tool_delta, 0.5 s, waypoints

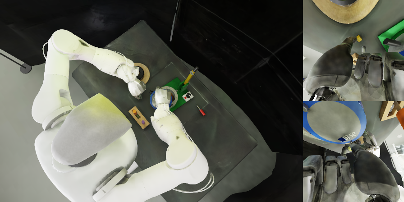R 13 979 286, -13 92 36, -47 26 -84, 0, tips -41 -92 190, -40 -95 190, -27 -77 97, -7 -79 92, 11 -87 82. L -104 1065 323, 20 97 16, 59 1 -81, 31, tips -49 73 196, -49 113 195, -27 78 99, -5 79 94, 13 85 84. Camera 1119, -2 97 24, 100 2 0

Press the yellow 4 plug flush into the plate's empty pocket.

R500500500500500500500t500500500 L492501530499500504496t501502499i500500500r500500500
